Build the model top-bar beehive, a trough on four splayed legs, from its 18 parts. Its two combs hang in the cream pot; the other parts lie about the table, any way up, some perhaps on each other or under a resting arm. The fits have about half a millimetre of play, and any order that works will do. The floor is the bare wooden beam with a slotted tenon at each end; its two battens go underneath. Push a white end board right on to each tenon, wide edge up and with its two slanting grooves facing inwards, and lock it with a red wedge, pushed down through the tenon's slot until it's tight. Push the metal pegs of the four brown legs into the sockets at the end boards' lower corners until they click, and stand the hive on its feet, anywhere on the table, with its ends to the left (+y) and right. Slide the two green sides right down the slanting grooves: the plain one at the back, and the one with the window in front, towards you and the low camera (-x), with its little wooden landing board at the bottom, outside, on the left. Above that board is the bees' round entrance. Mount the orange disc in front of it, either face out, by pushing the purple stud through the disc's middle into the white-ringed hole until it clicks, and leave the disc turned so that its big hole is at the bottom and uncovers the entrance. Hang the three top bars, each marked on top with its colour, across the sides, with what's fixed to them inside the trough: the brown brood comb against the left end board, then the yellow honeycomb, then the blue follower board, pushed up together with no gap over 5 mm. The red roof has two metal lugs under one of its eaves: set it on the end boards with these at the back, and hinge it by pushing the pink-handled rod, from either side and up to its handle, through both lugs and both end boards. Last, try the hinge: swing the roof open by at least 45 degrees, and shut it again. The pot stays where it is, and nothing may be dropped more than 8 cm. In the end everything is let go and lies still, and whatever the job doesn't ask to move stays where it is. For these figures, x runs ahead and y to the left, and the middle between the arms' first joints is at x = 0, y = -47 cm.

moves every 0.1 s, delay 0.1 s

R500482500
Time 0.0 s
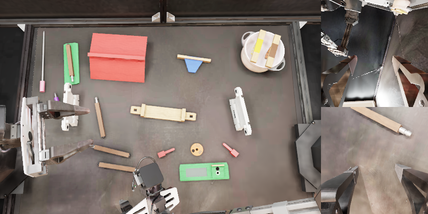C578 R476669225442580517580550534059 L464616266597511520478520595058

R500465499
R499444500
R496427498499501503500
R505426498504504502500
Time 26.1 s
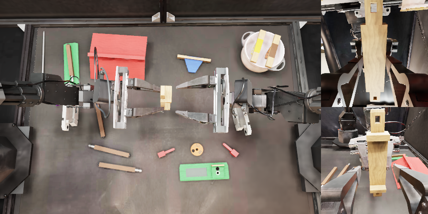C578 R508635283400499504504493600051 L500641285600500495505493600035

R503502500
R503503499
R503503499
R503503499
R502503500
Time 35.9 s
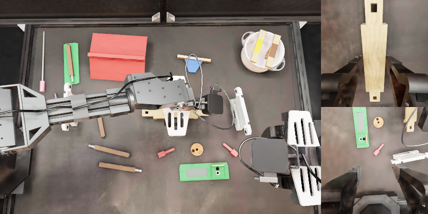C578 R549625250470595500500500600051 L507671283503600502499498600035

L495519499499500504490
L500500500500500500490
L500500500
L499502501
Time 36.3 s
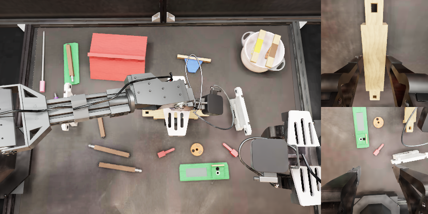C578 R549625250470595500500500600051 L507671283503600502499498600035

L500502500
L500502500500500500515
L499502501500500501515
L499502500500500501513
L499502500
hold
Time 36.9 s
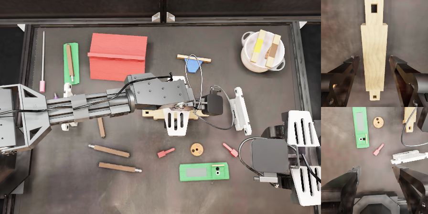C578 R549625250470595500500500600051 L507671282503600502499498600048

hold
L500502499
L500503500
L500502500
hold
hold
hold
L499502500
L499502500
L499502499
L499502499
L500502500
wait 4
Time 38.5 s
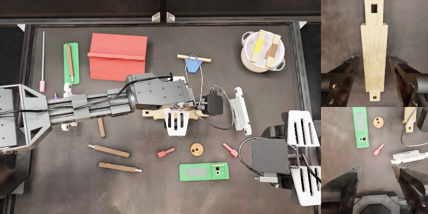C578 R549625250470595500500500600051 L507671282503600502499498600048

L498485499
L496470500499498500500
L498469500
L490464503498492499500
L479463506497485501500
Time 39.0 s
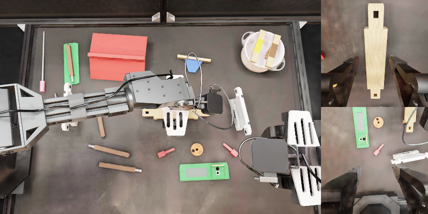C578 R549625250470595500500500600051 L505666282500600500497500600048

L480472505497488501500
L476475508497486502500
L470476507496483504500
L464473507494480505491
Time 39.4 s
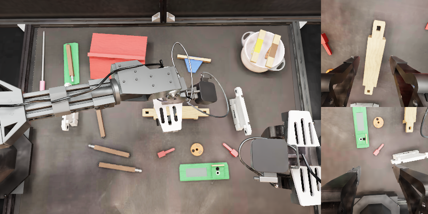C578 R549625250470595500500500600051 L497659282496600496479503598048

L462472508494479505491
R487502508500499503500 L464474508494480504494
R474502515500498507500 L466477507495481504500
R474502517500499507500 L473483506496486503500
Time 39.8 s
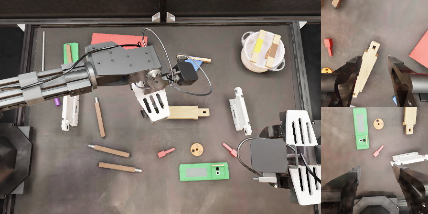C578 R546626252467594499497500600051 L485651285492599488455508589040

R471501519499499508500 L476486505496488503500
R467500519499498509500 L476487504496487503500
R462500522499498511500 L474486504496486503500
R474499515499500508500 L481489504498490502500
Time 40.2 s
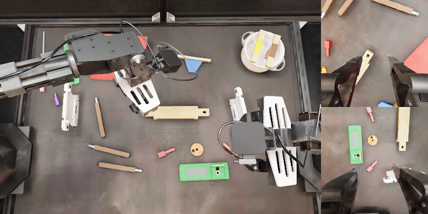C578 R535627259458591497494500600051 L478648286491598482442510581040

R473499515499499508500 L481490504498490502500
R468499517499498509500 L478492503497489503500
R463499522498498511500 L475492504496487503500
R474498517499500508500 L481493504497491502500
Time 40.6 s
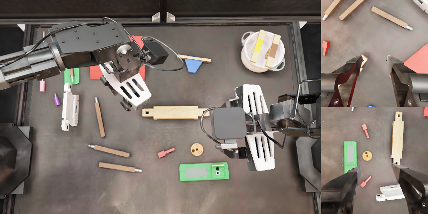C578 R525628264450586495491501600051 L472646286490597478432510573040

R474498516499500508500 L481494504497490502500
R469499517499498509500 L478496502496488503500
R464499523498498511500 L475495503496486504500
R475497517498500508500 L481496504497490503500
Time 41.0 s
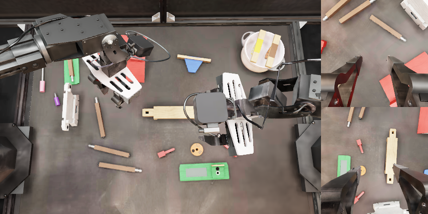C578 R515629270442581492488501599051 L466645287490596473423510563040

R474497516498500508500 L480498503497490503500
R469496518499498510500 L478498502497489503500
R464498522499498511500 L475499502496487504500
R475496518499501508500 L482499503497490502500
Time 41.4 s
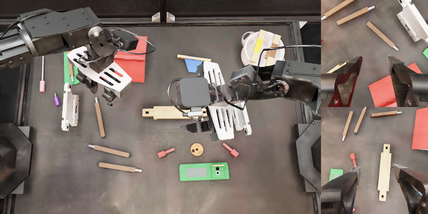C578 R506630276435575489485501599051 L460645288491594468416510553040

R474495517498500508500 L481500503497490503500
R469495518499498510500 L479501502496489503500
R464496522498498511500 L475502502496487504500
R476494517498500508500 L481501502497490503500
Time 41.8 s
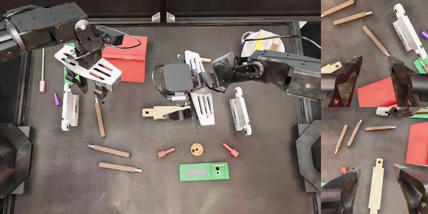C578 R497631281430570487482500598051 L455646289492593464410509543040

R476495517498500508500 L480502502497489503500
R470494518499499510500 L477504501496487503500
R470495519499499510500 L475505502495487504500
R473493518498500509500 L472506504495485504500
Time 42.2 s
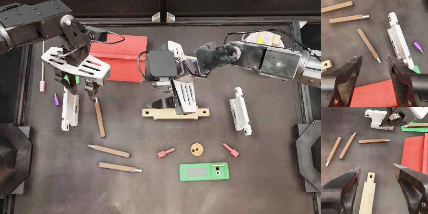C578 R486632288423562484480500598051 L447647290494591459404506529040

R476493516498499508500 L472507502495485505500
R480491513499499508500 L476505502496486504500
R484492510499499506500 L479505501496488504500
R487490508499500505500 L482504500497490503500
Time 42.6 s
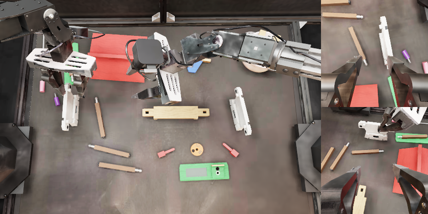C578 R479633292419557483479500598051 L440649291497589455401503513040

R489489507500500505500 L484504499497492502500
R491490505500500505500 L486503499497493502500
R494490503500500504500 L490502499497495502500
R497491501 L490502499498496502500
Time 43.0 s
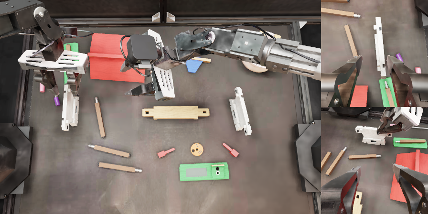C578 R476633294418554482478499598051 L436650292499588453400502505040

R499490501 L490502498498495502500
R499491501 L488502499497494502500
R499489501 L488502500497494502500
R499488501 L492501499498496501500
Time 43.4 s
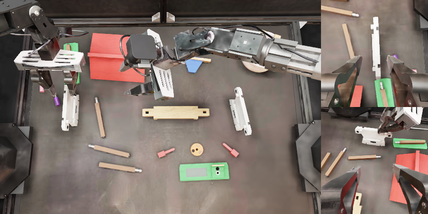C578 R476633294418554482478499598051 L434651292500587451400501501040

R500491502 L494501498
R500492501 L496501498
R500493500 L497500498
R500494499 L497500498
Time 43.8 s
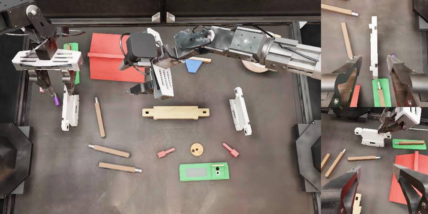C578 R476632294417553482479499598051 L433651292501587451400500499040

R500495500 L496500497
R500497499 L496500499
L497500499
R500498499
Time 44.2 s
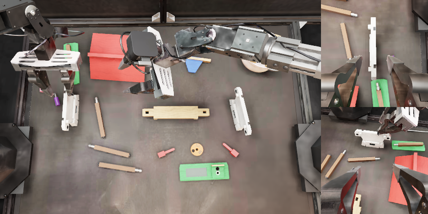C578 R476631294417553483479499598051 L433651292501587450400500499040

hold
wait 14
L501506497
L501512494
L501516492
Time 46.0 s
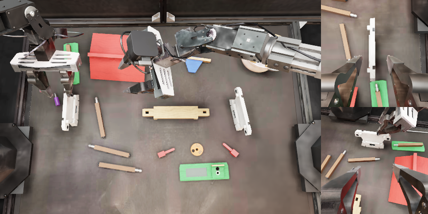C578 R476631294417553483479499598051 L432652291501587450400500498040

L502516491
L501513493
L501512493
L501511493
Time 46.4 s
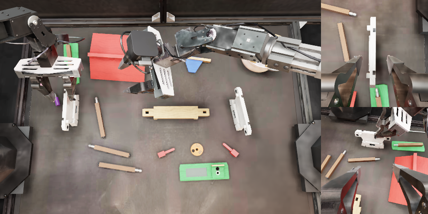C578 R476631294417553483479499598051 L432656289502587451400500497040

L501511493
L500510493
L500510494
L500510494
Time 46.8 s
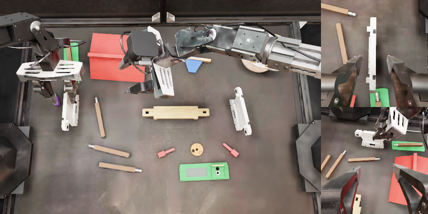C578 R476631294417553483479499598051 L433658288502587451400500497040

L500509495
L501508495
L500506496
L501504496
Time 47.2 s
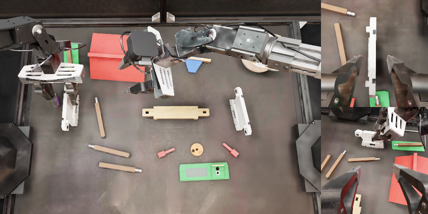C578 R476631294417553482479499598051 L433660287502587451400500497040

L500504497
L500504497
L500504497
L501502498
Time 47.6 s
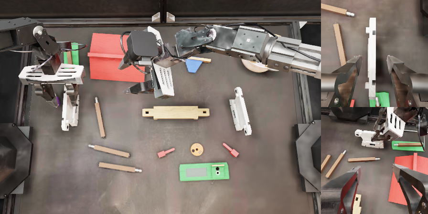C578 R476631294417553482479499598051 L433660287501587451400500497040

hold
hold
hold
hold
